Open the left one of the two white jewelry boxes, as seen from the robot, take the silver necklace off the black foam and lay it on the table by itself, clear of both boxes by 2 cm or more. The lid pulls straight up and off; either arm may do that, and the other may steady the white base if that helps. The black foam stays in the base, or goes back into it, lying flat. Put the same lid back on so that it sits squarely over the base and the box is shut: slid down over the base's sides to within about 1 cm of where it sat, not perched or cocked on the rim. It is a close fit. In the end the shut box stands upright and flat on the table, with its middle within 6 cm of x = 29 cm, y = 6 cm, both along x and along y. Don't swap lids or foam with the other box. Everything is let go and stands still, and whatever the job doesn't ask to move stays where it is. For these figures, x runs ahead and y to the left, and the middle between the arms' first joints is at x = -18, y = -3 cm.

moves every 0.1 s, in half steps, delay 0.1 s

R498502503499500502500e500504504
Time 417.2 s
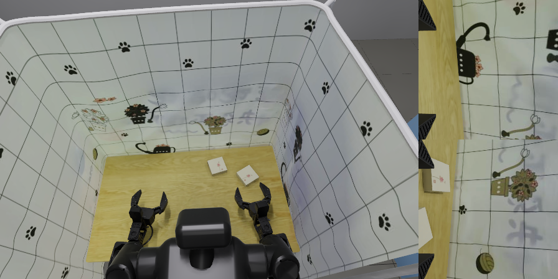C557 R544784378479524595598499522108e569761230 L430790373509525596600500490108e419765225

R491506515498502508500e504514516
R480510530498504515500e507528535
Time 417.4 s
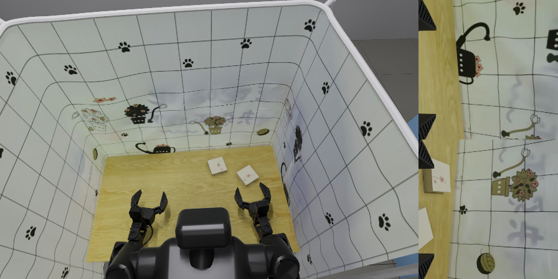C557 R544785378479524595598501521108e569762231 L430790373509525596600500490108e419765225

R464518544495502520500e511540551
R449526553490502524500e513548571
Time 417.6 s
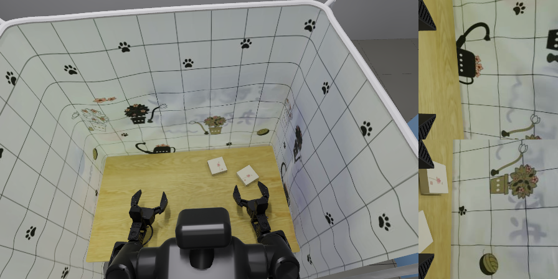C557 R542786382479524595598507520108e570765235 L430790373509525596600500490108e419765225

R433526560487500525500e516552586
R417530564484494523500e516552601
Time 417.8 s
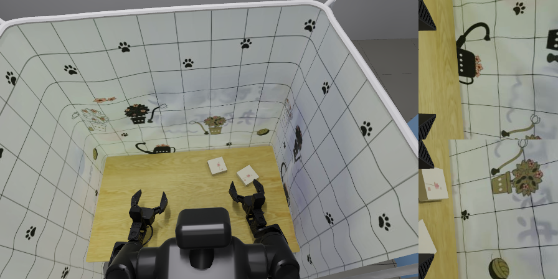C557 R536790387478527594597518518108e572770242 L430790373509525596600500490108e419765225

R408532564481492519500e519546616
R401532560478490513500e519538628
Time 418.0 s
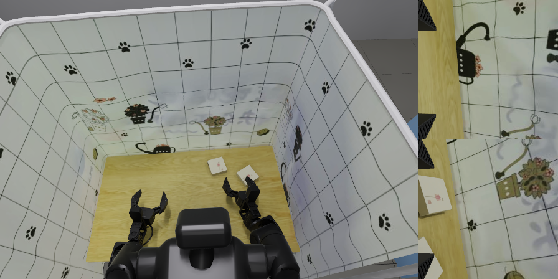C557 R528794393474532591595527517108e573775253 L430790373509525596600500490108e419765225

R399532551476484504500e519526635
R408528545477482496500e520514641
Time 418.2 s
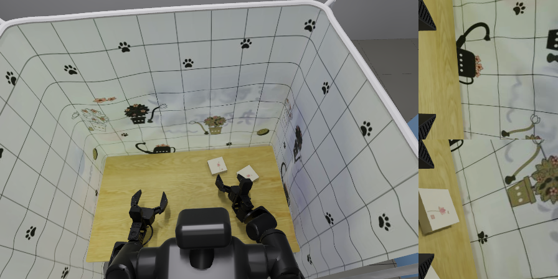C557 R518799398469540586593533518108e575778265 L430790373509525596600500490108e419765225

R425526536476482486500e520500641
R445522530477482479500e521486636
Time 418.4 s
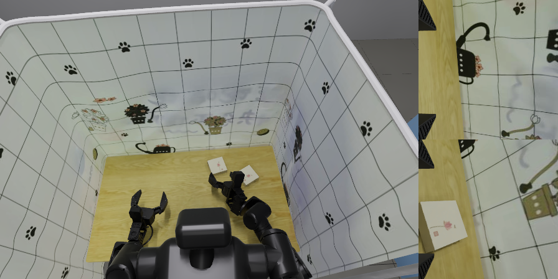C557 R509803401465549580592532520108e578779279 L430790373509525596600500490108e419765225

R469514528482484475500e520474629
R491510527484486472500e519464616
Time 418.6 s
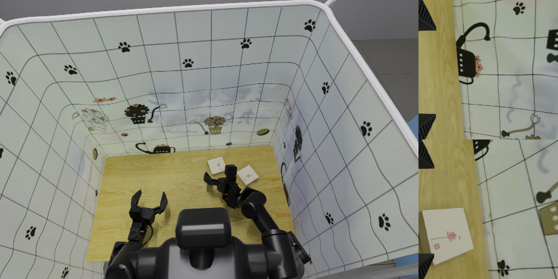C557 R504806403465559573593527523108e580778292 L430790373509525596600500490108e419765225

R511504525486488468500e516458605
R526496527491492469500e515456591
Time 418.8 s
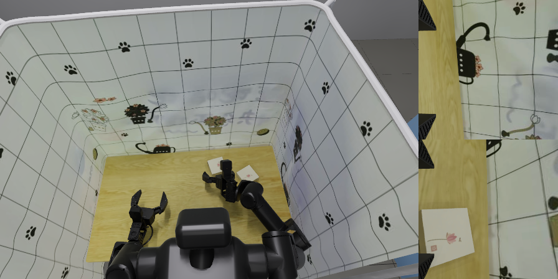C557 R504808405468567567595519526108e582774304 L430790373509525596600500490108e419765225

R531492526493494473500e514456574
R533490520495494478500e512462558
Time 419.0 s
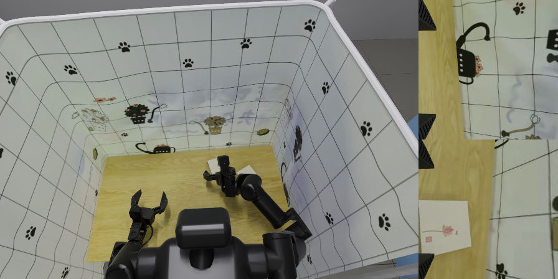C557 R507808407474573564595509528108e583770312 L430790373509525596600500490108e419765225

R527488516497496482500e510470541
R519492511497500489500e503480525
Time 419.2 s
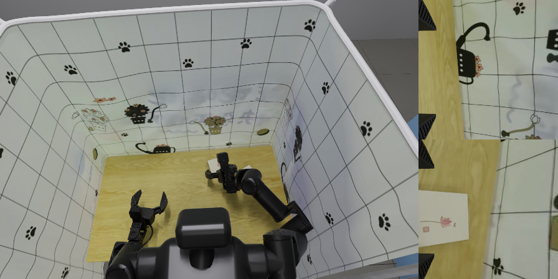C557 R510807409478576562595503530108e584766317 L430790373509525596600500490108e419765225

R506496506e501492510
hold
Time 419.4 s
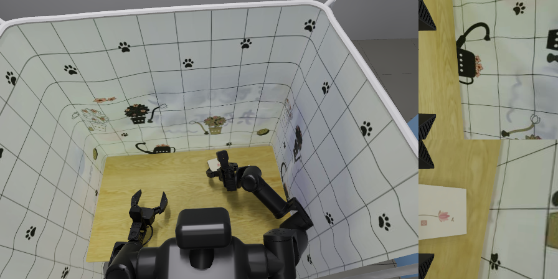C557 R511806410480577561595500530108e585765319 L430790373509525596600500490108e419765225

hold
hold
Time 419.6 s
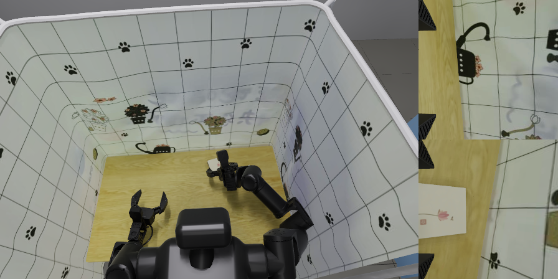C557 R511806410481577561595500530108e585765320 L430790373509525596600500490108e419765225

hold
R498514508
R494526517
R492534521
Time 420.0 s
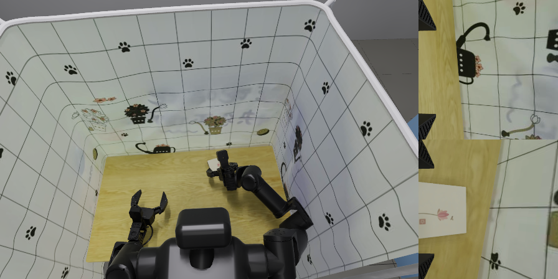C557 R511808411481577561595500530108e584765320 L430790373509525596600500490108e419765225

R491532523500498500500
R491528518
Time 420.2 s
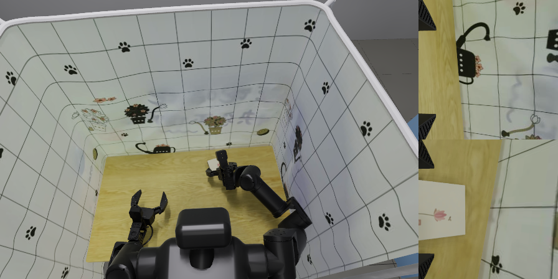C557 R511812413481577561595500530108e583765321 L430790373509525596600500490108e419765225

R492522516
R493518512
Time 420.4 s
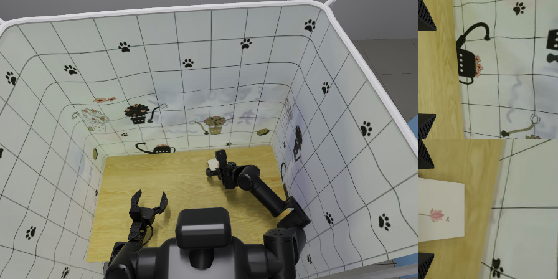C557 R510814415481577561595500531108e582765321 L430790373509525596600500490108e419765225

R497514510
R497510510
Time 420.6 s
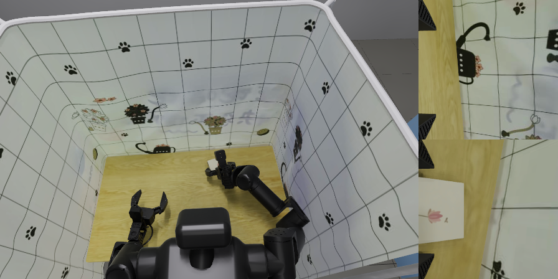C557 R510816416481577561595500531108e581765322 L430790373509525596600500490108e419765225

R497510510
R495510509
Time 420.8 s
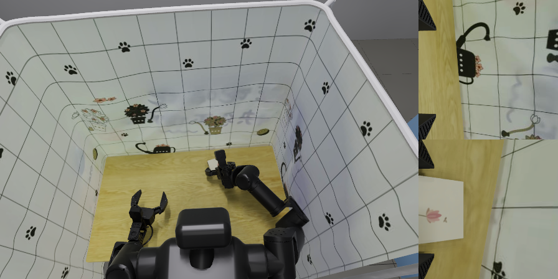C557 R509818417481577561595500531108e581765322 L430790373509525596600500490108e419765225

R495512509
R496506507
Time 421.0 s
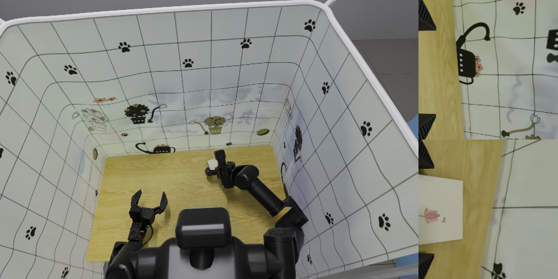C557 R509819418481577561595500531108e580765322 L430790373509525596600500490108e419765225

R498502503502500501472
R496498502502500501472
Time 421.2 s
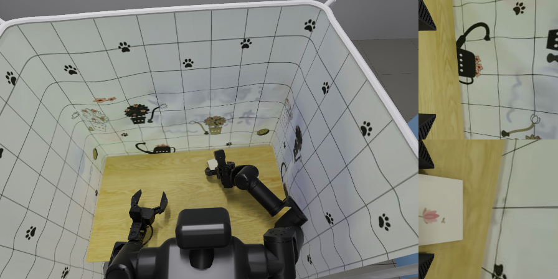C557 R509819418481577561595500531106e580765322 L430790373509525596600500490108e419765225

R498500499500500500476
R498500499500500500489
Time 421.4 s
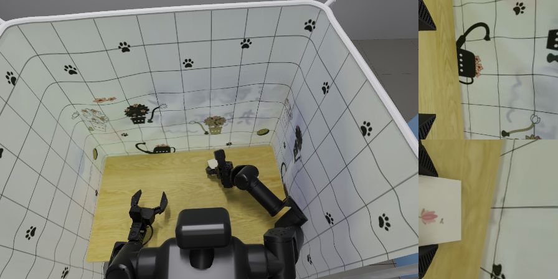C557 R509819418480577561595500531090e580765322 L430790373509525596600500490108e419765225

R498500499500500500492
R498500499500500500492
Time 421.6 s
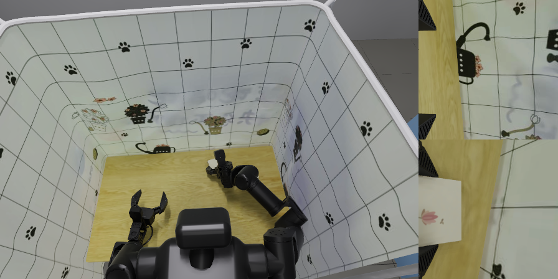C557 R509819418481577561595500531089e580765322 L430790373509525596600500490108e419765225

R498500499500500500492
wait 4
R500484500 L503502499495506501460
R500466500 L507506500490510501460
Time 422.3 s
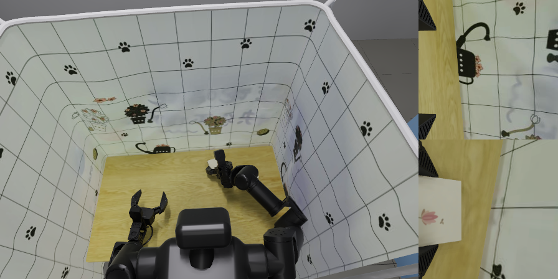C557 R509819418481577561595500531089e580765323 L431790372510526596599500490106e418765225

R481470493 L509504501486516503460e429490518
R464482486 L512506500481524505460e413488529
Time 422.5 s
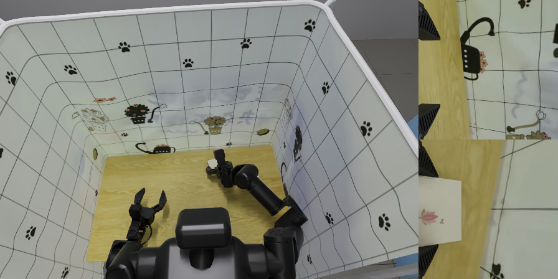C557 R508816417481577561595499530089e579765323 L432792372515531594599499485080e414765226

R444496469 L509504501481524508460
R438500463 L506500501484518507460
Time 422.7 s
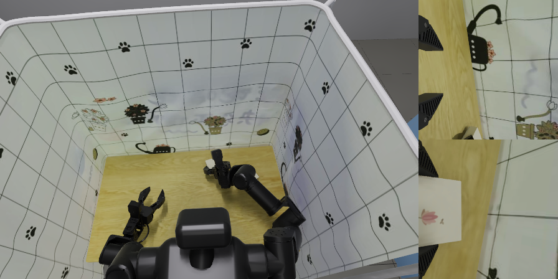C557 R505815416481577561595499530089e577766323 L433793372523539589597499476056e406764229

R437498465 L506500501487514506465
R437498465 L505500503489516507479
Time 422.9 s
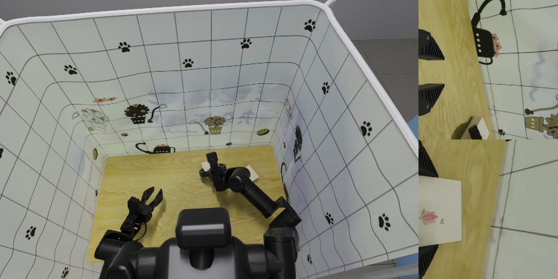C557 R499815412481577561595499530089e574768322 L434794372527545585595499470030e401764232

R436498464 L508502502487518506490
R440498464 L505500503489516507500
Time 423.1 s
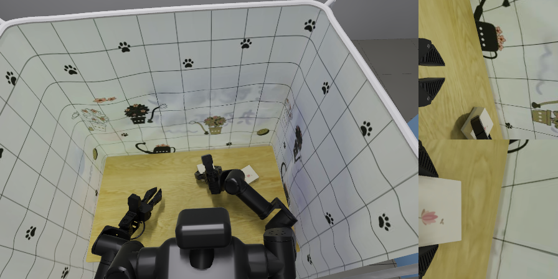C557 R493815408481577561595499530089e570770322 L435795371532550581593499464016e397764236

R442498465 L505500503489516507500
R442498468 L506504501489516507500
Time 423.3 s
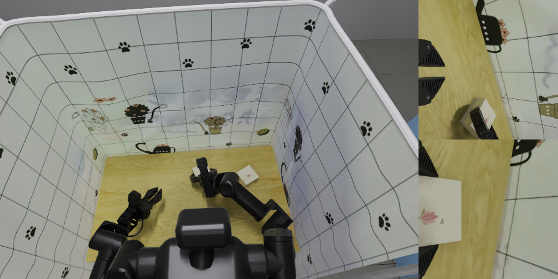C557 R487815405481577561595499530089e566772321 L436795371535554576591499459015e393764241

R445500467 L505500503490514508500
R466500479e490498508 L503502502492508505500
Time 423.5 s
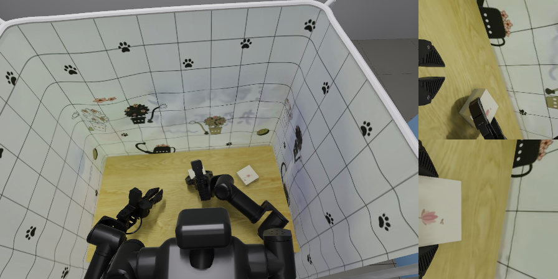C557 R481815401481577561595500531089e562773320 L437796371538559572588500453015e389764245

R474502485e497494512 L504500505491510507500
R478500489 L507506500489514507500e459486552
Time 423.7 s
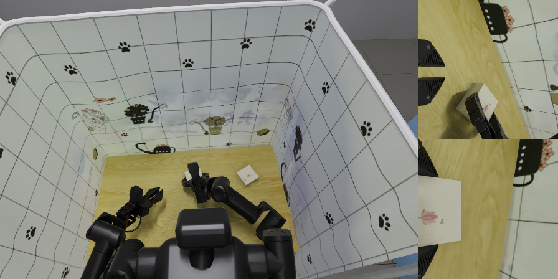C557 R477815399480577561595500531089e561773320 L438796371539562568587500451015e386764249

R475500487 L505502503490514508500e461484549
R484500492 L502506501492510505500
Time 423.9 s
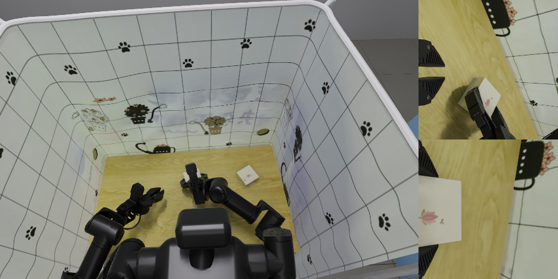C557 R475815397480577561595500531089e559773321 L438797371541565564584500446015e383763254

R495492497 L509504501490514508500
R502488501e510488515 L513510498486520512500
